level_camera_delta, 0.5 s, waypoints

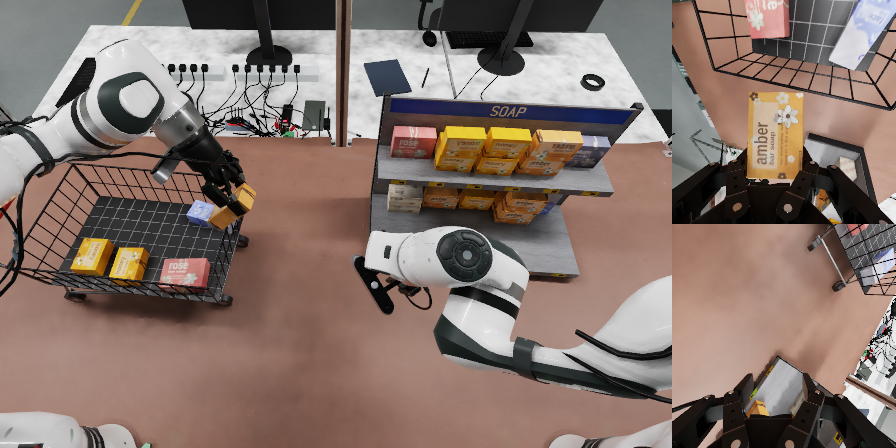R 102 749 373, -21 89 41, -53 -45 71, 68. L -197 670 482, 47 83 -28, 3 30 95, 63. Camera 1011, 0 84 54, 100 0 0

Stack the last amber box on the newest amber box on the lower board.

R392378458547460487501 L626491482459454494460
